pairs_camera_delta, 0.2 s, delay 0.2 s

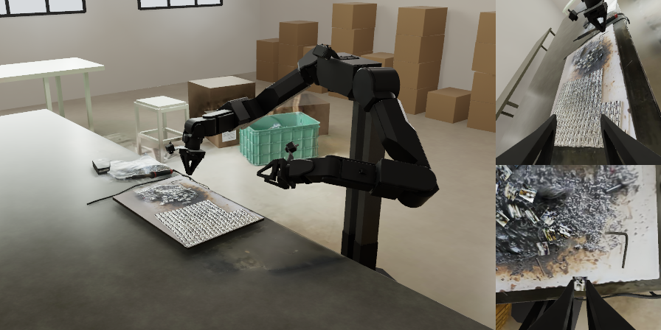R -221 25 2030, -14 97 21, -53 -25 81, 12. L 52 36 1717, -86 11 50, 50 40 77, 46. Camera 803, 0 -94 -34

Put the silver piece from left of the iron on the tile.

R: position x=+31 y=+9 z=-42 rotation rx=-1.9 ry=-8.7 rz=+1.1 grip=-3 | L: grip=-1
